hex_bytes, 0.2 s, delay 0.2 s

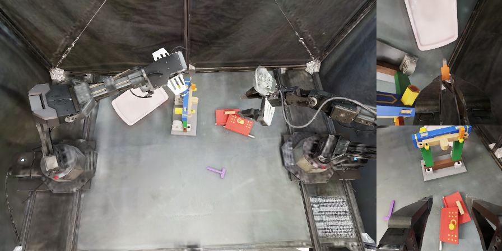R 188 667 328, -74 64 22, 29 1 96, 50. L -74 683 445, -27 89 37, -49 -46 74, 12. Camera 869, 1 94 35, 100 -1 0

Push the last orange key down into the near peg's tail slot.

8008008008008008003097D77B26F175C737694FFF
